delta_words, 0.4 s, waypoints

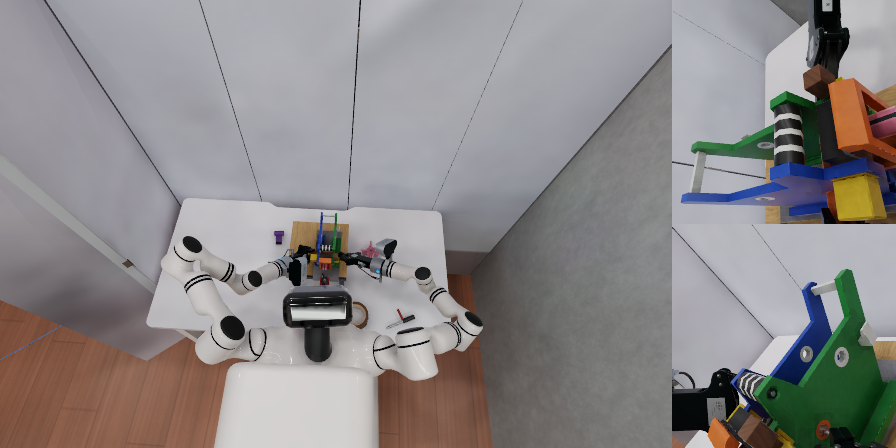R 25 1265 566, -83 36 43, 55 60 58, 0. L -87 1261 572, 53 62 58, -5 71 -71, 15. Camera 1465, 0 88 48, 100 0 0

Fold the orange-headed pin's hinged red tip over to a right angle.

R left 2 down 7 away 8 tipaway 0 L right 0 close 3
